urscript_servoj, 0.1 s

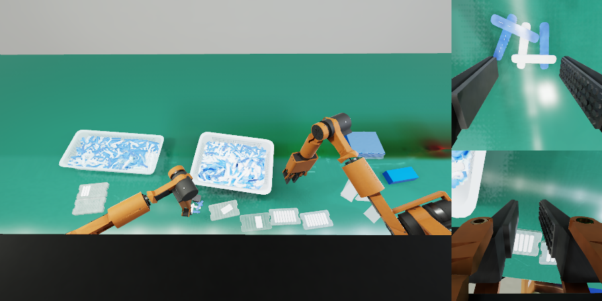R joints 133 -75 -123 -72 33 103 14, 430 -263 134, 0 0 -100, 19 -98 0, 21. L joints -97 -92 146 -80 -4 86 41, 355 154 27, 0 1 -100, -99 12 0, 60. Torso joints 67. Base. Camera 60 0 944, 53 0 -85, 0 -100 0
servoj([2.3210, -1.3045, -2.1437, -1.2543, 0.5784, 1.7990, 0.2489]) # right
rq_move(182) # right
servoj([-1.6924, -1.6112, 2.5560, -1.4006, -0.0725, 1.5038, 0.7142]) # left
rq_move(43) # left
set_torso([0.067])
set_base([0.000, 0.000, 0.0000])

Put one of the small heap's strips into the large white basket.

rq_move(177) # right
servoj([-1.6856, -1.6180, 2.5462, -1.3957, -0.0654, 1.5026, 0.7503]) # left
rq_move(34) # left
set_base([0.000, 0.000, -0.0004])
